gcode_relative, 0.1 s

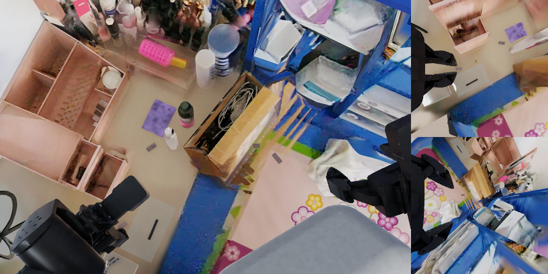R 260 -222 235, 53 10 -84, 16 -99 -2, 92. L 269 228 34, 7 -17 -98, -91 -41 1, 15. Camera 160 71 1138, 22 -6 -97, -26 -97 0

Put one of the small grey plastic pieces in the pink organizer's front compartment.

T2 G91 G1 X0.3 Y-0.3 Z-3.6 A0.0 B0.0 C0.0 S14.1
